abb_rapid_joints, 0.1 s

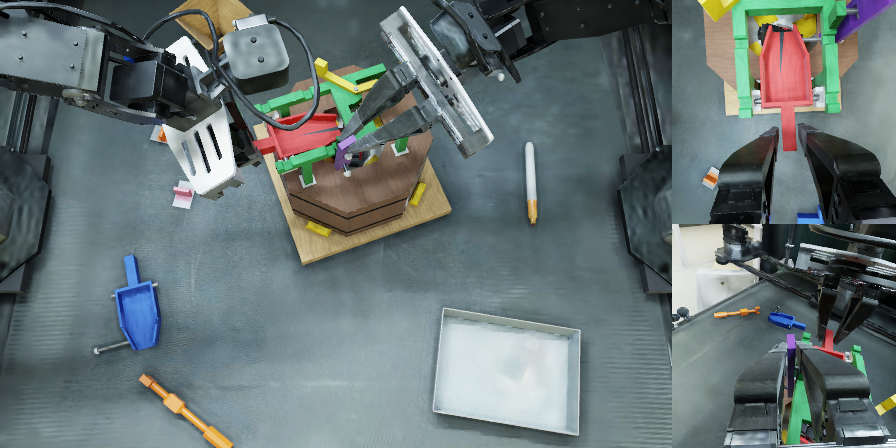R joints -26 -2 38 100 55 -137, 15 -22 216, -51 83 -23, 81 55 19, 6. L joints 0 -9 28 14 45 -29, 35 89 163, 16 -44 -88, -94 -35 0, 17. Camera -247 -8 722, 33 1 -94, 0 -100 0
T_ROB_R: MoveAbsJ [-26.2,-1.7,37.8,100.1,55.2,-136.6], vmax, fine, tool0;
T_ROB_R: g_MoveTo 6.0;
T_ROB_L: MoveAbsJ [0.0,-8.8,27.8,13.6,45.0,-28.6], vmax, fine, tool0;
T_ROB_L: g_MoveTo 16.8;

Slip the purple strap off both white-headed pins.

T_ROB_R: MoveAbsJ [-25.9,-2.5,38.6,99.3,54.7,-136.5], vmax, fine, tool0;
T_ROB_R: g_MoveTo 0.0;
T_ROB_L: MoveAbsJ [0.4,-8.3,28.2,13.5,44.8,-28.6], vmax, fine, tool0;
T_ROB_L: g_MoveTo 15.8;
